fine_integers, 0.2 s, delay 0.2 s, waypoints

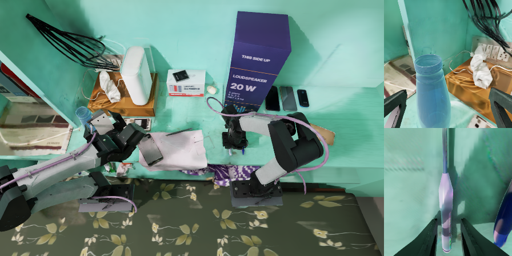R 197 -230 14, -1 -1 -100, -4 -100 1, 25. L 232 302 226, 77 63 -10, 63 -78 0, 89. Camera -156 -25 875, 47 -3 -88, -3 -100 1
19733,-22996,1371,31326,-658,-162,2456,23184,30179,22642,-19302,-6891,-17470,8882

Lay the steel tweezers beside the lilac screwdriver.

19794,-22859,1753,31413,-701,-194,2490,23199,30185,22641,-19280,-6803,-17535,8932
